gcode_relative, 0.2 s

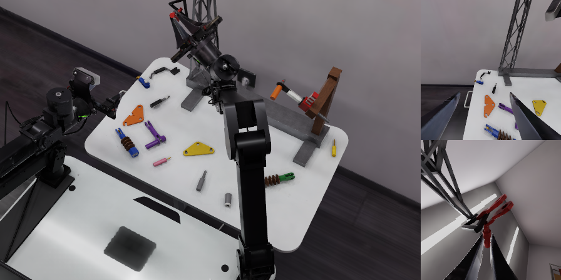R 381 123 430, 16 83 53, -50 53 -68, 12. L 250 281 202, 97 -8 -21, -7 -100 5, 88. Camera -399 -397 1233, 51 27 -82, 48 -88 0

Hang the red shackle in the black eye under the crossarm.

T1 G91 G1 X3.3 Y-3.3 Z3.5 A1.6 B6.8 C3.3 S0.0
